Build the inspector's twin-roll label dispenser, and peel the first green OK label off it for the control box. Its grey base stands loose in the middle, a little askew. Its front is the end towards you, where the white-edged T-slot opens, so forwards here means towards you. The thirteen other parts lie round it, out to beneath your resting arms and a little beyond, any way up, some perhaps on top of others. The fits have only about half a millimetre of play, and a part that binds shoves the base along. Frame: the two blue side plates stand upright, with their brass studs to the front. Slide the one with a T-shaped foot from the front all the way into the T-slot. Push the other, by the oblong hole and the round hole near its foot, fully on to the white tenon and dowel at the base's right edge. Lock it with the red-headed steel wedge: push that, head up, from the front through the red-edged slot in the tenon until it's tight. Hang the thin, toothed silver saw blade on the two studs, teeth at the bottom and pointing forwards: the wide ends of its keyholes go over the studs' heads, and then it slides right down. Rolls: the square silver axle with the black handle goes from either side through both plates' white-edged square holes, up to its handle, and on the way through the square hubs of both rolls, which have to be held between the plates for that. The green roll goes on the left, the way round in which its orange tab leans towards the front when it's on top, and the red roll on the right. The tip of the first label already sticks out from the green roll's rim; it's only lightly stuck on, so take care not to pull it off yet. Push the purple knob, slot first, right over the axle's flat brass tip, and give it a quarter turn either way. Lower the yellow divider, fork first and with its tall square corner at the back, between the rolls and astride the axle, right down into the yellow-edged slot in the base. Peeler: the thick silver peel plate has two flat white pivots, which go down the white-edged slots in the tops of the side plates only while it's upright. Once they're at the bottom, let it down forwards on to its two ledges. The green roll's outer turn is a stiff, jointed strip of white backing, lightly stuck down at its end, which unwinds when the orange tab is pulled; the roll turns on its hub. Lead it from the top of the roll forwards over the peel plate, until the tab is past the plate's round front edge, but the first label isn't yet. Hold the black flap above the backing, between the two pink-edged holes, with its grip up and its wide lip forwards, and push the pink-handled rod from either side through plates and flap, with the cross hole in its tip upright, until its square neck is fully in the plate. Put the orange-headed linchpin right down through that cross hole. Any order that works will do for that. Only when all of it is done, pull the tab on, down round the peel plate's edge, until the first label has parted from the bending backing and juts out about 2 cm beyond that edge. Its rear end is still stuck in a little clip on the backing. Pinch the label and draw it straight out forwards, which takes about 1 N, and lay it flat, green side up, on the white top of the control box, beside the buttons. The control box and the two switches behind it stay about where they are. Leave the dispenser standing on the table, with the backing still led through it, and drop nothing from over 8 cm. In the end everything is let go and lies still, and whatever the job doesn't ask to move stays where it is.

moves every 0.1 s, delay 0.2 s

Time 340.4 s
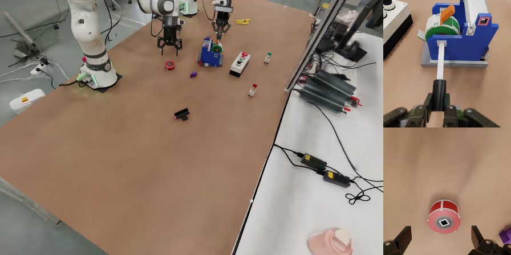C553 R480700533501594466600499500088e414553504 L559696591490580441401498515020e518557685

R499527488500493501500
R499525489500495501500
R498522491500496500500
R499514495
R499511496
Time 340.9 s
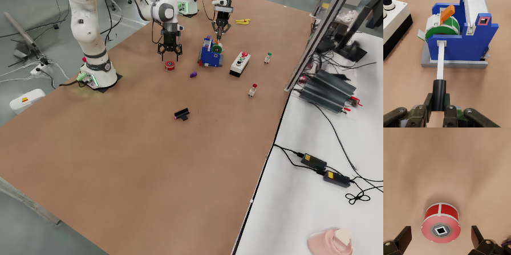C553 R480708529503594466600500507088e418555505 L559696591490580441401498515020e518557685

R499509496
R500508496
R499509496
R499509496
R499508497
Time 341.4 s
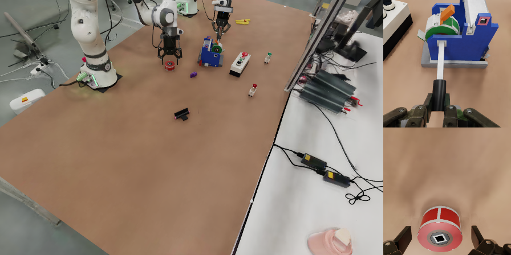C553 R481713528503594466600500509088e422557505 L559696591490580441401498515020e518557685

R499507497
R499506498
R499504498
R500503499
hold
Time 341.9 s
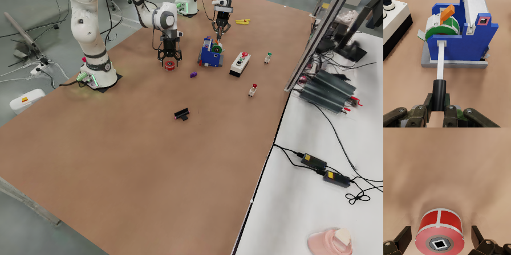C553 R480715527503594466600500509088e424558506 L559696591490580441401498515020e518557685

hold
hold
hold
R500500500500500500460
R500500500500500500460
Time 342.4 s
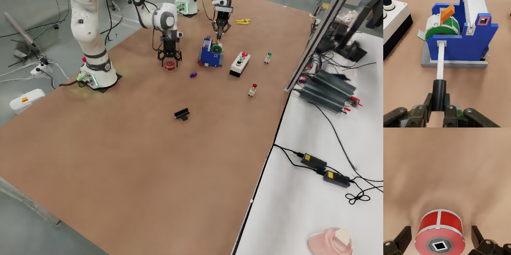C553 R480715527503594466600499508088e424558506 L559696591490580441401498515020e518557685

R500500500500500500460
R500500500500500500460
R500500500500500500460
R500500500500500500460
R500500500500500500460
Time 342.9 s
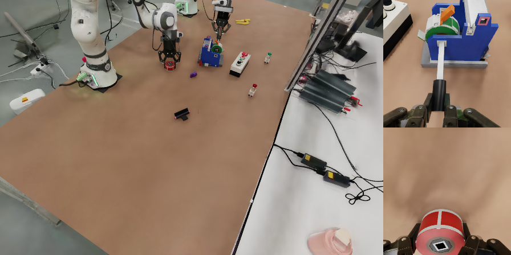C553 R480715527503594466600499508063e424558506 L559696591490580441401499515020e518557685

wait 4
R500492500
R500485500
R500473500
R499460500
R498452499
R496447498
R493458498
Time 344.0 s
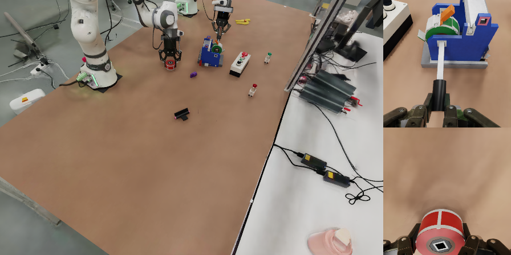C553 R482711527504594467600498507063e421557505 L559696591490580441401498515020e518557685

R490471497
R488483496
R488489497500499503490
R489491497500499504490
R492491498
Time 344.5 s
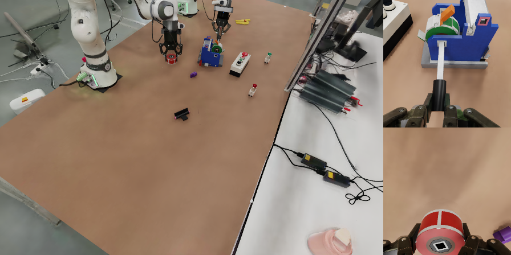C553 R482703527505594466600498508063e413553503 L559696591490580441401498515020e518557685

R496491499
R498494500
R499497500
hold
hold
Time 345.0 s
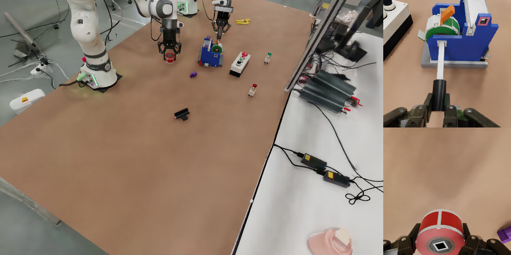C553 R480700526503594466600500509063e411552502 L559696591490580441401498515020e518557685

R501502501
R501502501
R501502501
R501502501
R501502501
R501502501
R501502501
R501502501
R502501503504500501490
R502501505508500503490
R504500507515499505490
R505499508520499506490
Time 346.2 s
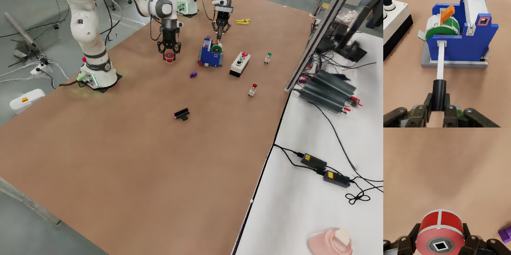C553 R480700527501595469600502508063e411552502 L559696591490580441401498515020e518557685

R505498507523499506490
R504496506524499505490
R503495505524499505490
R503493505524499504490
R503493506524499504490
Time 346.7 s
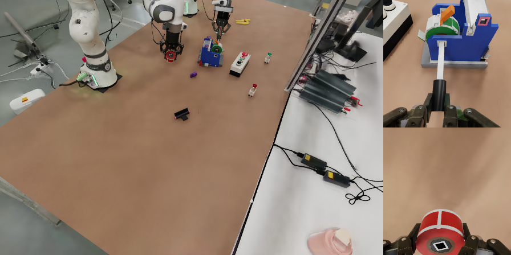C553 R481701532489599499599511511063e412552499 L559696591490580441401498515020e518557685

R503493506524499505490
R502493506523499506490
R503494507524499507490
R506495509525499508490
R507498510525499508490
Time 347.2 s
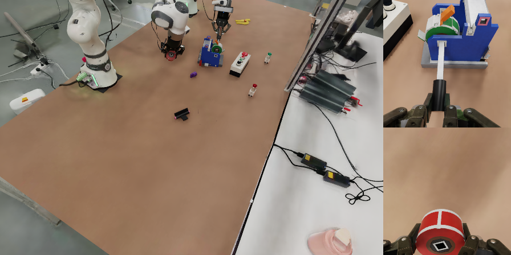C553 R480698535480592535598514517063e414552496 L559696591490580441401498515020e518557685

R509501510525499509490
R509504510526499509490
R510505510526499510490
R510505509526500510490
R510505508526500510490
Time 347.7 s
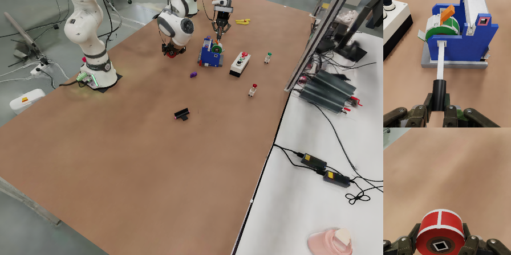C553 R480695539472575560596516524063e421555492 L559696591490580441401498515020e518557685

R509505508525500509490
R508505507523500508490
R507505507522500508490
R506510506519500508490
R505516505517500507490
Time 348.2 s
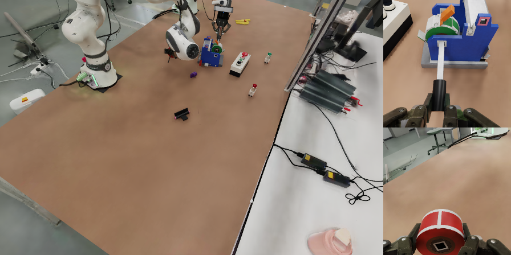C553 R482694543466547582594516530063e436565484 L559696591490580441401498515020e518557685

R504522503511500506490
R503524502507500505490
R502522501504500504490
R501517501502500503490
R500513500
